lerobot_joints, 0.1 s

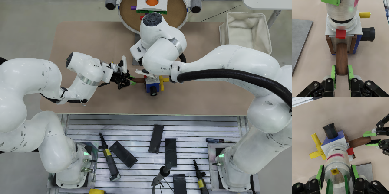R joints 51 -1 0 -115 -2 115 -113, 358 11 173, 1 0 -100, 25 97 0, 52. L joints -63 -20 34 -158 -75 153 121, 350 109 70, 8 -74 -67, -99 -10 -1, 24. Camera -245 18 1165, 42 2 -91, 2 -100 -1
{"right_j1.pos": 50.6, "right_j2.pos": -0.8, "right_j3.pos": 0.1, "right_j4.pos": -114.9, "right_j5.pos": -1.9, "right_j6.pos": 115.3, "right_j7.pos": -113.4, "right_grip.pos": 60, "left_j1.pos": -63.3, "left_j2.pos": -20.2, "left_j3.pos": 33.7, "left_j4.pos": -158.2, "left_j5.pos": -74.6, "left_j6.pos": 152.9, "left_j7.pos": 121.1, "left_grip.pos": 28}

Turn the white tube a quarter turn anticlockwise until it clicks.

{"right_j1.pos": 50.6, "right_j2.pos": -1.0, "right_j3.pos": 0.0, "right_j4.pos": -115.3, "right_j5.pos": -1.5, "right_j6.pos": 115.8, "right_j7.pos": -125.8, "right_grip.pos": 15, "left_j1.pos": -63.3, "left_j2.pos": -20.2, "left_j3.pos": 33.7, "left_j4.pos": -158.2, "left_j5.pos": -74.6, "left_j6.pos": 152.9, "left_j7.pos": 121.1, "left_grip.pos": 0}
